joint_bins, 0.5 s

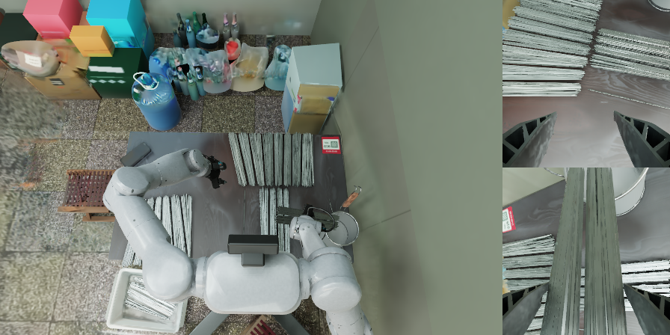R joints -123 -69 78 -130 92 -36 -75, 240 -224 286, 33 -17 -93, -91 19 -36, 71. L joints 7 -52 42 -77 -62 9 -25, 430 128 263, 11 -45 -89, -97 -24 0, 56. Camera -12 11 1540, 36 0 -93, 1 -100 1

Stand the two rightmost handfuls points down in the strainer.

121 123 169 128 172 142 132 93 128 128 128 128 128 128 128 173
